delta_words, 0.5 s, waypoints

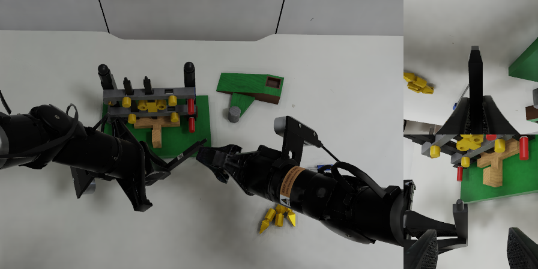R 24 548 245, -71 49 51, 61 79 9, 49. L -70 596 244, 59 80 12, -33 10 94, 8. Camera 700, 0 89 47, 100 0 0

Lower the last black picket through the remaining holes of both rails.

R left 16 down 1 away 13 tipaway 1 tipleft 1 open 4 L right 0 tipaway 0 close 8
